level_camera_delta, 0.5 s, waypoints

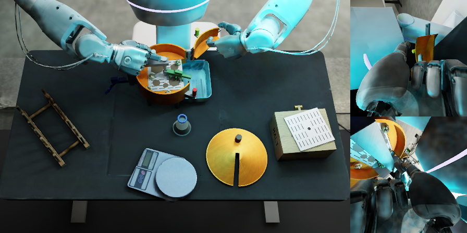R -73 1014 707, 49 70 52, -69 -6 72, 12, tips -42 -86 195, -41 -107 196, -24 -78 97, -3 -79 92, 16 -86 82. L 148 1067 834, -21 51 84, -55 65 -53, 42, tips -48 73 196, -47 125 196, -24 80 99, -4 81 93, 15 86 83. Camera 1223, 0 91 43, 100 0 0

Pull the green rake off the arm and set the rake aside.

R499500489500500500495t500500500 L437504411454443525490t502504499i502496499
